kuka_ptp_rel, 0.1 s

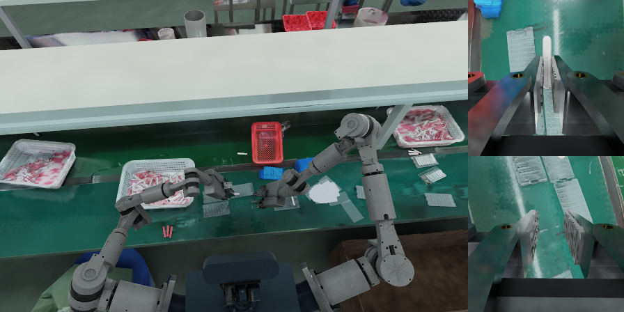R joints 23 72 -35 -111 42 28 69, 402 -111 149, 34 41 -85, 94 -25 25, 25. L joints 20 91 -44 -93 -56 87 5, 432 -1 158, 16 -42 -89, -98 0 -18, 7. Camera -144 17 1295, 56 -4 -83, -8 -100 -1

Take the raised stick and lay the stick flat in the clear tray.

R: GRIP(27.1)
L: PTP_REL {A1 -2.50, A2 0.68, A3 3.11, A4 1.52, A5 -1.71, A6 -2.02, A7 2.27}
L: GRIP(2.3)
